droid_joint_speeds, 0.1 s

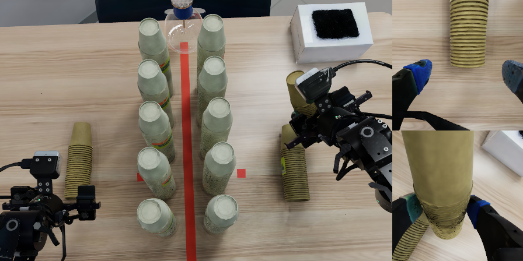R joints 33 53 -49 79 45 6 -37, 385 -240 139, 59 12 -80, 46 -86 22, 45. L joints 9 -34 8 98 -33 9 55, 256 234 75, 43 -1 -90, -4 -100 -1, 77. Camera 131 -12 818, 31 -2 -95, -5 -100 0

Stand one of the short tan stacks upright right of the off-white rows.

[-0.44, -0.55, 0.18, -0.50, 0.00, -0.33, 1.53, 0.59, 0.00, 0.00, 0.00, 0.00, 0.00, 0.00, 0.00, 0.18]
